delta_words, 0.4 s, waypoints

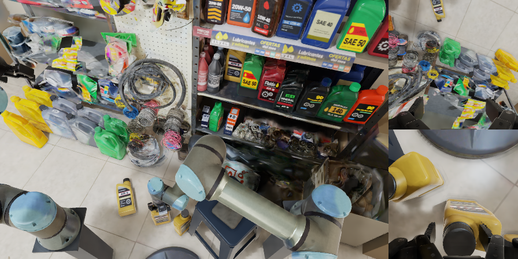R -171 1417 493, 1 100 0, -95 1 -30, 64. L -578 610 646, 0 87 49, -100 3 -4, 88. Camera 1635, 0 81 59, 100 0 0

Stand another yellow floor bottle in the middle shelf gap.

R left 2 up 2 away 1 tipaway 0 open 1 L open 1
